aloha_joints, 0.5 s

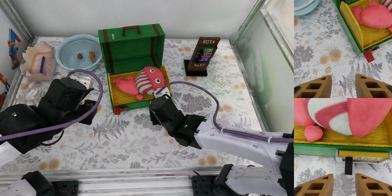R joints 48 83 38 -3 24 25, 286 -85 88, 70 19 -69, 24 -97 -2, 24. L joints -39 61 52 -43 -18 -19, 254 161 190, 63 -14 -77, -24 -97 -1, 26. Camera -5 1 702, 48 -7 -88, -4 -100 6
[-0.688, 1.067, 0.911, -0.753, -0.310, -0.331, 0.28, 0.843, 1.447, 0.664, -0.056, 0.416, 0.442, 0.26]

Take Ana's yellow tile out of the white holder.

[-0.698, 1.021, 0.864, -0.756, -0.299, -0.339, 0.29, 0.858, 1.461, 0.644, -0.084, 0.452, 0.497, 0.27]
